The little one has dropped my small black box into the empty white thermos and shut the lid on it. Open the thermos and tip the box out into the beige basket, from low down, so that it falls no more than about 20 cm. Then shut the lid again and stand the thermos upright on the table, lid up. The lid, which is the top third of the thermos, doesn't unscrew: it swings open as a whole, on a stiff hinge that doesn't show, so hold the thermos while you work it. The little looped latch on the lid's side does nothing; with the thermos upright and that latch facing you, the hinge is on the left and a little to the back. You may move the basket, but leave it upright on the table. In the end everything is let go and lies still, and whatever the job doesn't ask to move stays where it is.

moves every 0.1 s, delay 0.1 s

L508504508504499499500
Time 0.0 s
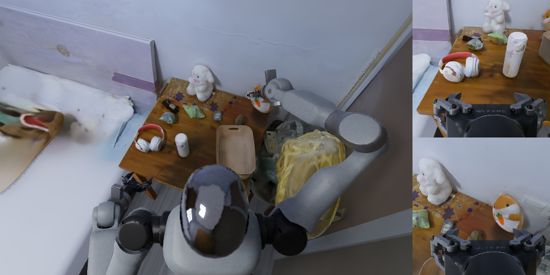C561 R565736447493581558599501510102e610641329 L421778359523557579596498473102e417731211

L516508516507498497500
L524513518508497496500e503509505
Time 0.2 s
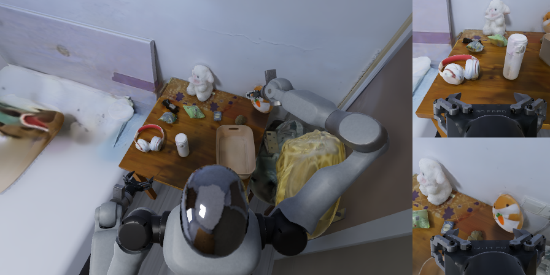C561 R565736447493581558599501510102e610641329 L425779363523553582597498474102e418732211

L526514519508497496500e499508506
L527515515506498496500
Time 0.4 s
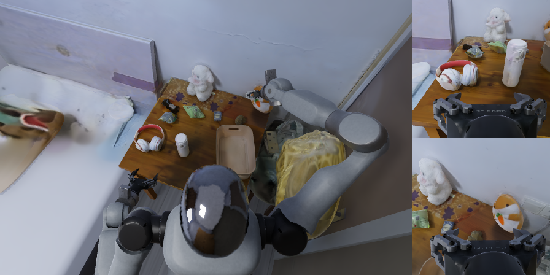C561 R565736447493581558599501510102e610641329 L430782367522547586597497476102e419735213

L526514516506498497500
L528515517506498498500e500515511
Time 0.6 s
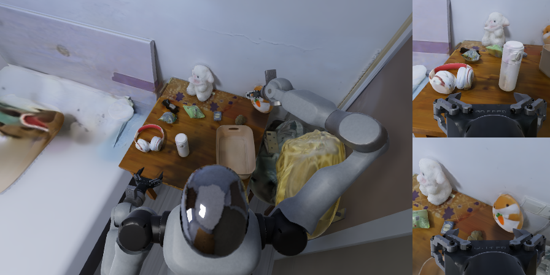C561 R565736447493581558599501510102e610641329 L435784370521542588597497478102e420738214

L526514516505499498500e494512512
L527514515505499498500
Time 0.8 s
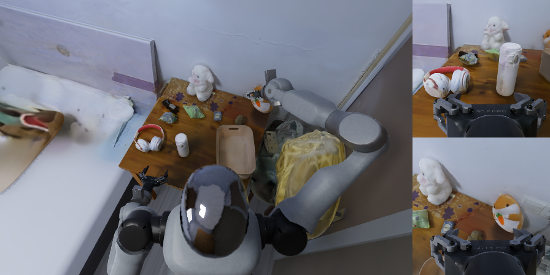C561 R565736447493581558599501510102e610641329 L440787374521538590598497479102e420741216

L527515517506498498500
L527515515505499498500e498516515
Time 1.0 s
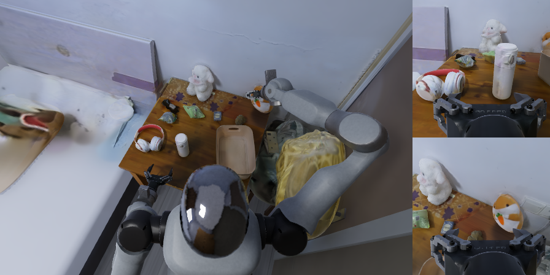C561 R565736447493581558599501510102e610641329 L446789378520534592598497480102e421744219

L525515515505499499500e492515518
L526515516505499499500
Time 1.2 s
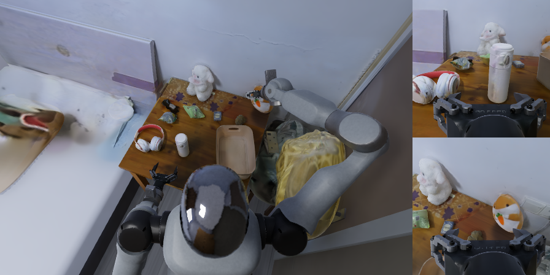C561 R565736447493581558599501510102e610641329 L451792381519530594598497481102e421748222

L525515515505499499500
L514510509503499499500e494509514
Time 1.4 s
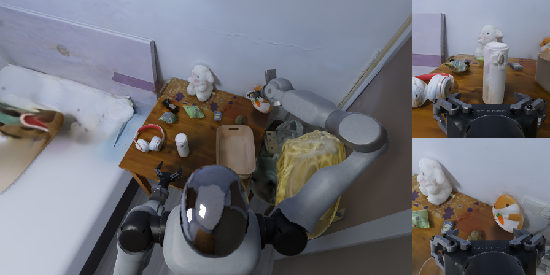C561 R565736447493581558599501510102e610641329 L456794384519525595598497481102e422751226

L510509508502499500500e487506514
L510506511504499501500
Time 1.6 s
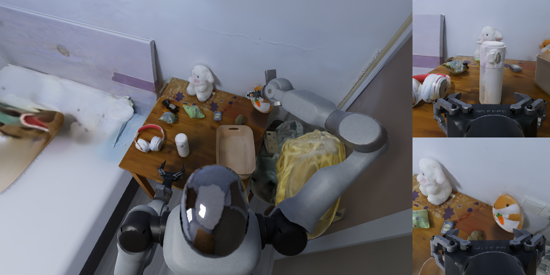C561 R565736447493581558599501510102e610641329 L457796386518524595598498482102e421753228

L511506510504499500500
L507507508e494507512
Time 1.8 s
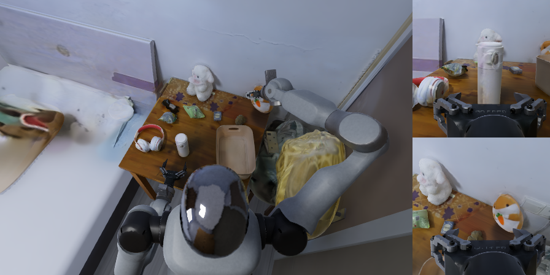C561 R565736447493581558599501510102e610641329 L460796388517521596598498483102e421755231

L506505506502500500500e489504513
L506503506
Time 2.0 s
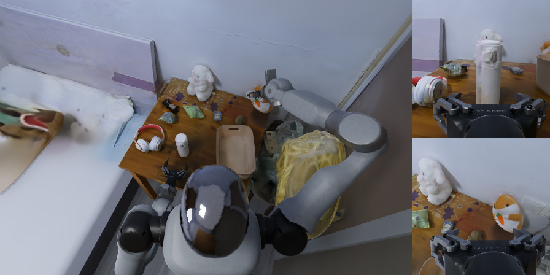C561 R565736447493581558599501510102e610641329 L461797390517519597599499483102e420756233

L505505504501499500500
L503503505502499500500
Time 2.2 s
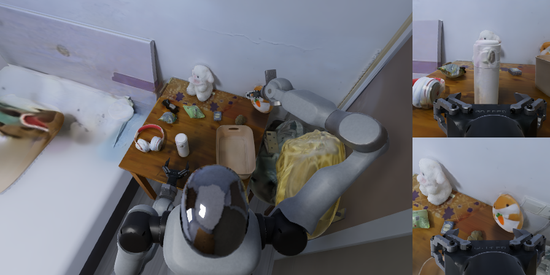C561 R565736447493581558599501510102e610641329 L462798391517519597599499483102e420757234

L504503504e492503509
L503503504502500500500e489502511
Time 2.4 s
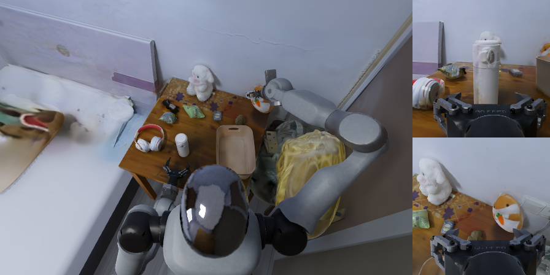C561 R565736447493581558599501510102e610641329 L463798391516518597599499484102e419758236

L503502503
L502503501
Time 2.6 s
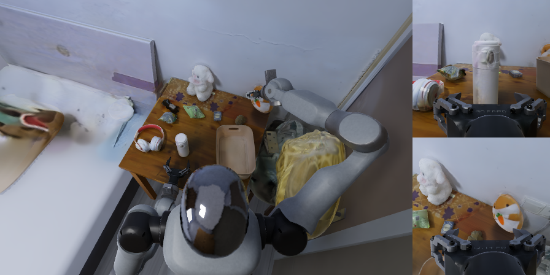C561 R565736447493581558599501510102e610641329 L464799392517516597599499483102e418758237

hold
hold
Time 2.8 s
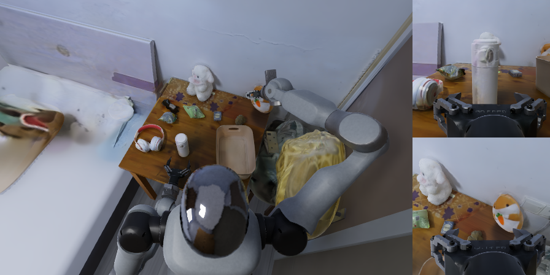C561 R565736447493581558599501510102e610641329 L464799392517516597599499483102e418759238

hold
L502501515500499500494
L504503527500499500494
L504502529
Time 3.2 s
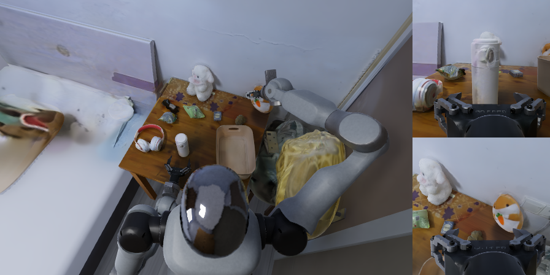C561 R565736447493581558599501510102e610641329 L464799398516515598599499484098e419761242

L502504515e495506517
L503504512e493504515
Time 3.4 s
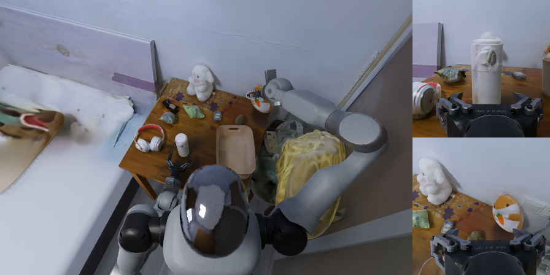C561 R565736447493581558599501510102e610641329 L465799402516516598599499484096e419763246

L503505514
L502503515
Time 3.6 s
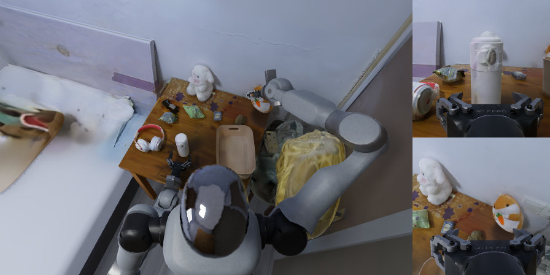C561 R565736447493581558599501510102e610641329 L465800405516515598599499484096e418764249

L502504511
L503503508
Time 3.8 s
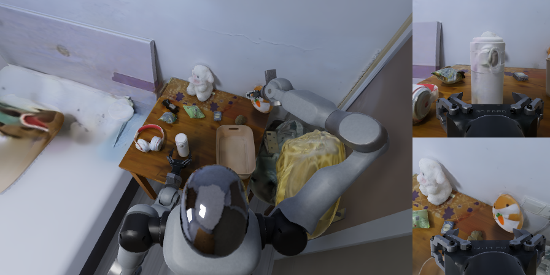C561 R565736447493581558599501510102e610641329 L465800407515516598599499484096e419765251

L503503506e495501509
L502503506e493501509
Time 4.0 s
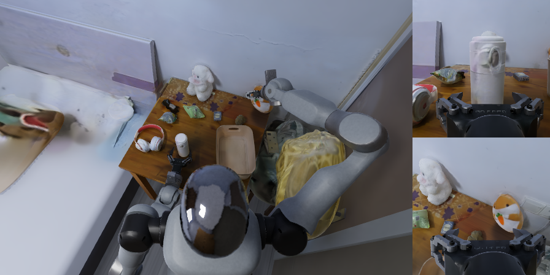C561 R565736447493581558599501510102e610641329 L466801408516516597599499484096e419766253

L500502506
L501501506
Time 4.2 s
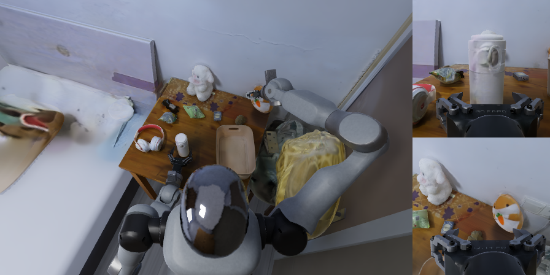C561 R565736447493581558599501510102e610641329 L466801410516516597599499484096e418766254

L501502506
L501502504
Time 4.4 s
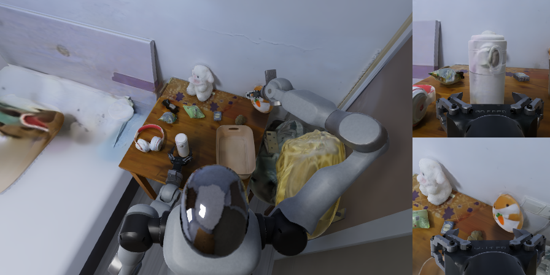C561 R565736447493581558599501510102e610641329 L466801411516516598599499484096e418767255

L501502501
Le496499502
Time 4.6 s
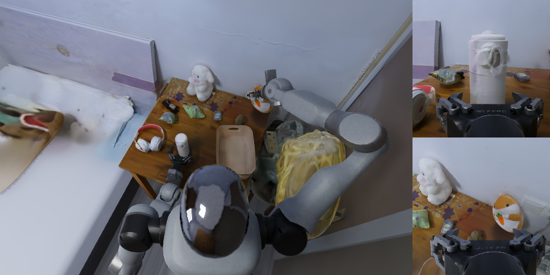C561 R565736447493581558599501510102e610641329 L466801411516516598599499484096e418767256

Le496499502
hold
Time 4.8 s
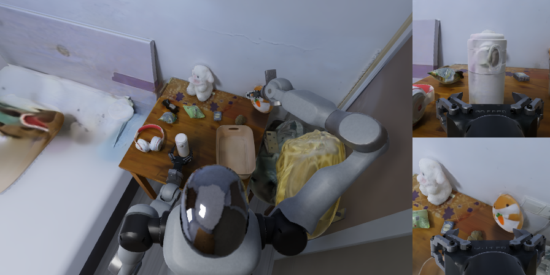C561 R565736447493581558599501510102e610641329 L467801411516516597599499484096e418767256

hold
hold
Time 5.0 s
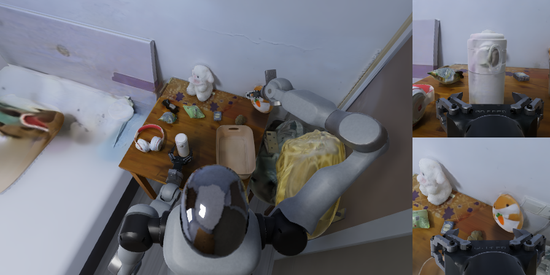C561 R565736447493581558599501510102e610641329 L467801411516516597599499484096e417767256

L499500500500500500460
L499500500500500500460
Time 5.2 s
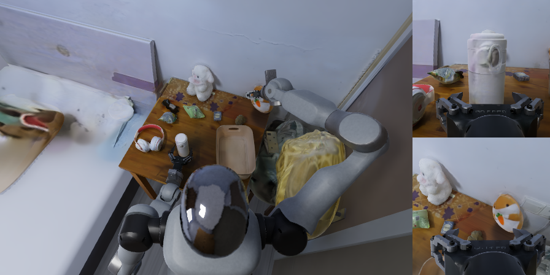C561 R565736447493581558599501510102e610641329 L466801411516516597599499484086e417767256

L500500500500500500460
L500500500500500500460
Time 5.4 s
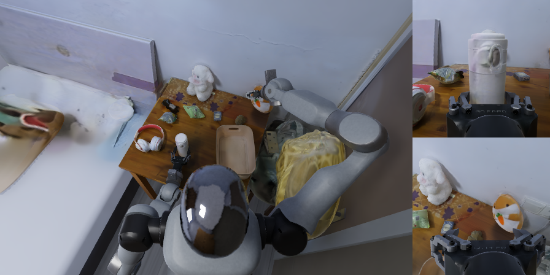C561 R565736447493581558599501510102e610641329 L466801411516516597599499484066e417767256

L501500500500500500460
L501500500500501500460
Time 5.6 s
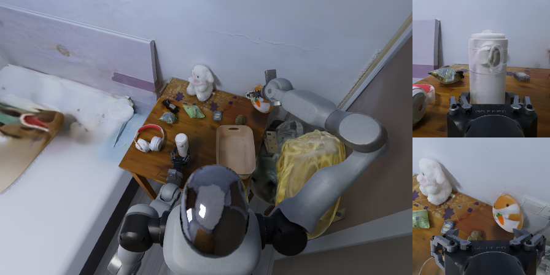C561 R565736447493581558599501510102e610641329 L466801411516516597599499484066e417767256

L500500500500501500460
hold
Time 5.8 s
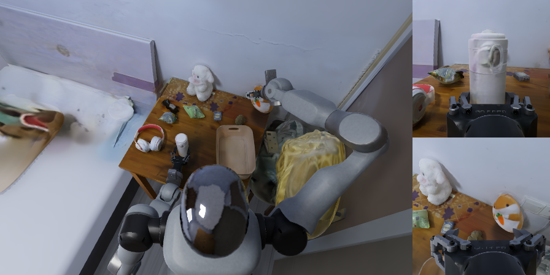C561 R565736447493581558599501510102e610641329 L466801411516516597599499484066e417766256

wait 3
R492500497501496497500 L501491500
R484500494502492495500 L501482500
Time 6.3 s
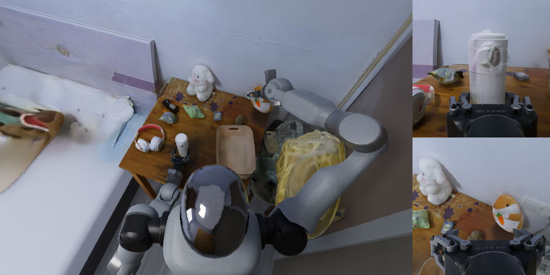C561 R564736446494581559599499512102e610641329 L466801411517517597599499483066e416766256

R474500487503488493500 L504470501502502504490
R470500481504485491500e487483496 L507462503503505507490
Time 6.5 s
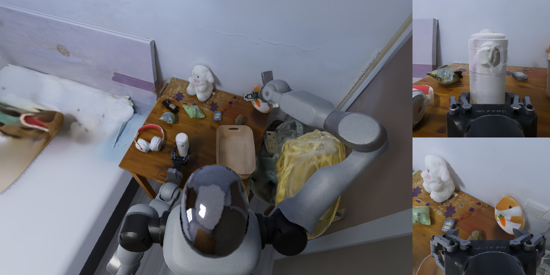C561 R560736445493579560598493520102e608639328 L467797411517518597598502482066e415766256

R479501486502490494500e486484497 L505473502503504504490
R484502483502492494500 L509475503504506506490
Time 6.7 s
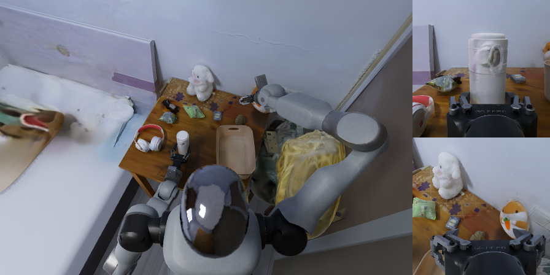C561 R554736441491579561595488528102e606637328 L468792411520517596598506479066e412765257

R481501478503489492500 L512475503504509511490
R481502480502490494500 L510475503504507509490
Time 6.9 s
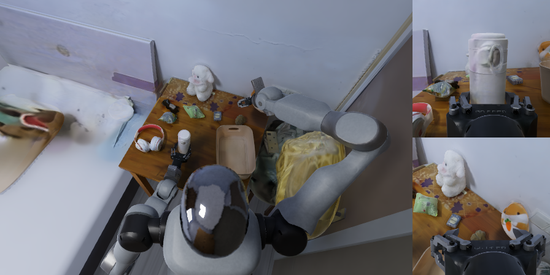C561 R551736437491577563592482535102e605635327 L470789411525518595595514473066e409764259

R483501479502491494500 L512477503504507508490
R481501474503489492500e490484491 L517480502504509511490
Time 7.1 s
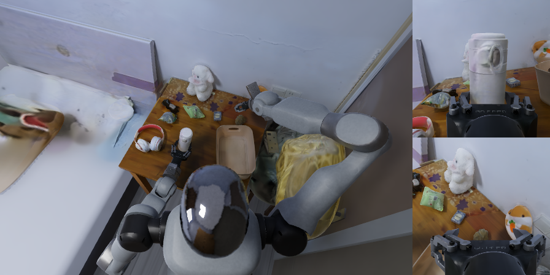C561 R548736434491577564589478540102e604632325 L472786411528518594593520468066e405762261

R482502477502490494500e489485492 L513479504504507509490
R484503475502490493500 L515481503504508508490
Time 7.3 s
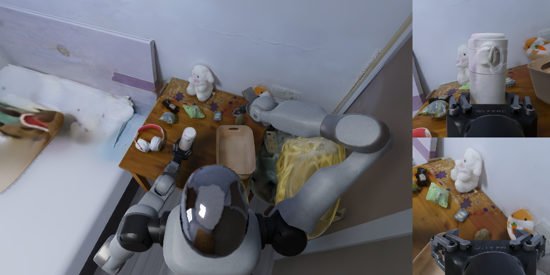C561 R543736429489576564584473546102e603630324 L475783412532518593589527464066e403761264

R484502472503489492500 L518481503504509510490
R484503474502490494500 L514482504504507509490
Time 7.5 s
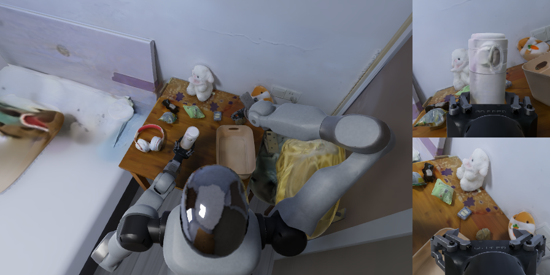C561 R540736424489575565579467552102e601628322 L478781413537520591584535459066e400760267

R485503475502490493500 L517482503504508509490
R484503471503488492500 L521484503504510511490
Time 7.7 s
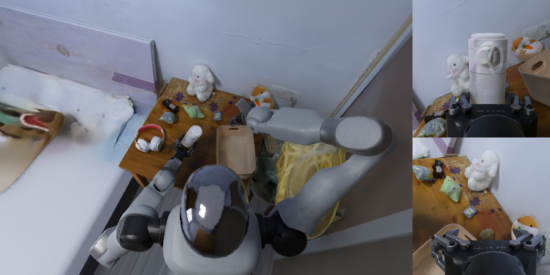C561 R538737419488574566574462556102e601626320 L481779413540521589579541455066e398759271

R485503475502490494500 L517484504504507508490
R486505475502490493500 L517484504504507509490e496498518
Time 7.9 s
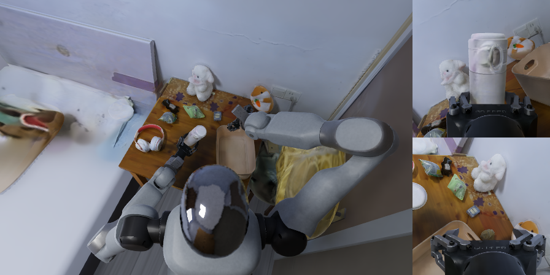C561 R535737413486574566567458561102e599625319 L484776414544521587574547452066e396758275

R484504472504487491500 L523486503504510512490
R488504478502491494500 L516485504504507508490
